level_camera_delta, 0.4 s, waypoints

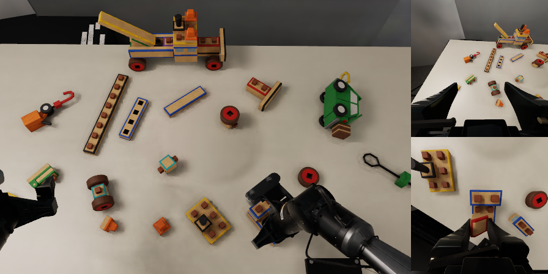R 165 785 161, -6 100 7, 81 0 59, 31. L -323 601 188, -9 65 76, 99 0 11, 100. Camera 865, 1 90 43, 100 -1 0

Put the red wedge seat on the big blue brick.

R495505503503498503488 L500500500500500500500
